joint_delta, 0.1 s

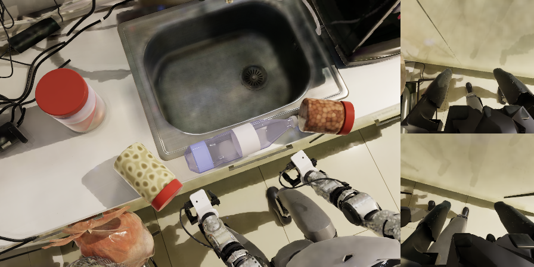R joints -17 -7 -6 81 -4 -4 3, 239 -173 -290, 53 -1 -85, 5 -100 4, 78. L joints -22 3 9 70 3 1 -6, 312 181 -229, 65 -2 -76, -4 -100 -1, 78. Camera 271 193 841, 21 -12 -97, -51 -86 0

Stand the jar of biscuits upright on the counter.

L694488467093493631479500
